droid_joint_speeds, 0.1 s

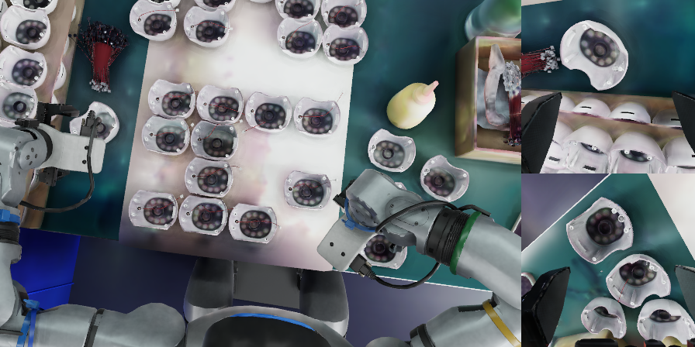R joints -112 -65 105 -31 18 15 79, 188 -143 106, -17 -24 -95, 55 78 -30, 81. L joints -48 104 -51 13 -10 -15 -64, 261 344 110, 28 -3 -96, -96 9 -28, 81. Camera 146 26 853, 14 2 -99, 13 -99 0

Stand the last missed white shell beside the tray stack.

[0.00, 0.00, 0.00, 0.00, 0.00, 0.00, 0.00, 0.00, -0.01, -0.01, 0.01, 0.02, 0.01, 0.00, -0.01, 0.00]
